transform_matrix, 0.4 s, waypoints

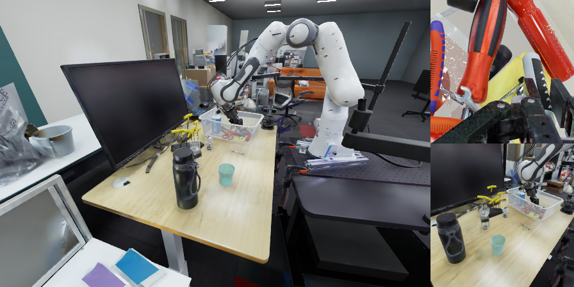R 454 -166 70, -49 -6 -87, -58 77 28, 16. Camera 452 903 531, 14 -87 -47, -99 -16 0
matrix: -0.649 -0.580 -0.493 0.454 -0.640 0.766 -0.058 -0.166 0.411 0.278 -0.868 0.070; gripper: 0.016

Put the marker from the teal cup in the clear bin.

matrix: -0.657 -0.568 -0.495 0.455 -0.625 0.778 -0.064 -0.168 0.421 0.267 -0.867 0.059; gripper: 0.000
